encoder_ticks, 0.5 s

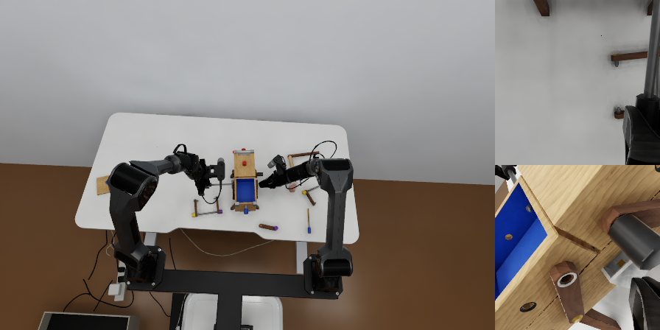R joints 5 139 -70 72 58 -102, 349 -91 93, -8 82 -57, 68 -38 -63, 0. L joints -25 108 -55 -12 33 71, 311 131 147, 1 -12 -99, -100 -9 0, 15. Camera -146 -27 1200, 47 0 -89, 5 -100 2
2107,3626,1249,2868,2709,887,0,1762,3279,1417,1909,2425,2856,15

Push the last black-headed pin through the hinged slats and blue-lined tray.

2107,3625,1250,2868,2707,887,0,1730,3296,1389,1916,2431,2822,0
